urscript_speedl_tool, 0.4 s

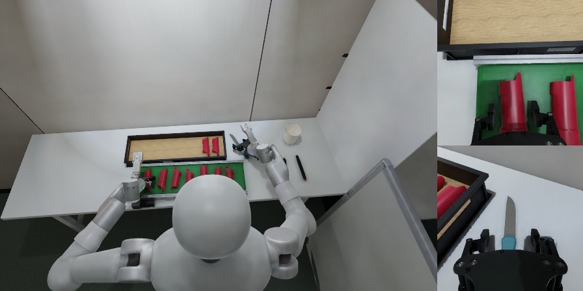R 126 1206 799, -39 64 66, 86 0 51, 60. L -353 1174 566, -4 80 60, 99 -3 10, 53. Camera 1237, 1 84 55, 100 -1 0

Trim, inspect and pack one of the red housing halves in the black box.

speedl(in_tool([-0.009, -0.001, 0.006, 0.00, 0.00, 0.00]), a=5) # right
rq_move(40) # right
speedl(in_tool([-0.001, 0.001, 0.000, 0.00, 0.00, 0.00]), a=5) # left
rq_move(66) # left
